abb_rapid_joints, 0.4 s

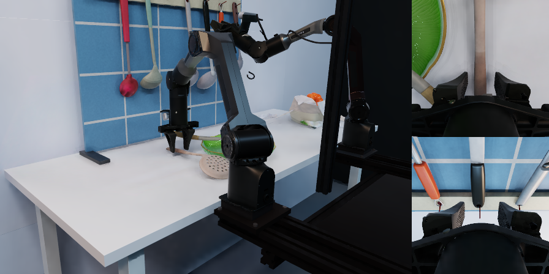R joints 26 103 -72 28 -59 -28, 493 -149 431, 89 0 47, 1 100 -1, 46. L joints -21 127 -92 -2 60 -11, 395 139 28, -3 1 -100, 17 99 0, 46. Camera -402 839 358, 67 -69 -27, -72 -70 1
T_ROB_R: MoveAbsJ [26.2,103.2,-72.2,27.8,-59.1,-27.6], vmax, fine, tool0;
T_ROB_R: g_MoveTo 46.1;
T_ROB_L: MoveAbsJ [-20.7,126.9,-92.0,-2.4,60.5,-10.7], vmax, fine, tool0;
T_ROB_L: g_MoveTo 45.9;

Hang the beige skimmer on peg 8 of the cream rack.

T_ROB_R: g_MoveTo 46.3;
T_ROB_L: MoveAbsJ [-21.1,128.5,-91.6,-2.2,59.0,-10.8], vmax, fine, tool0;
T_ROB_L: g_MoveTo 41.7;
